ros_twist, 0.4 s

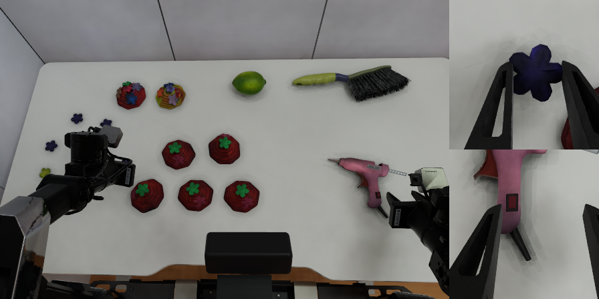R 223 -332 94, 72 3 -70, 4 -100 0, 49. L 313 289 47, 54 -13 -83, -22 -98 0, 30. Camera -13 -1 846, 42 6 -91, 2 -100 -5

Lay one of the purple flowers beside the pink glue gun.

right_twist: {linear: {x: -0.022, y: -0.033, z: 0.022}, angular: {x: 0.01, y: -0.01, z: 0.00}}
right_gripper: {position: 0.050}
left_twist: {linear: {x: -0.005, y: -0.143, z: 0.017}, angular: {x: 0.01, y: 0.00, z: -0.22}}
left_gripper: {position: 0.009}
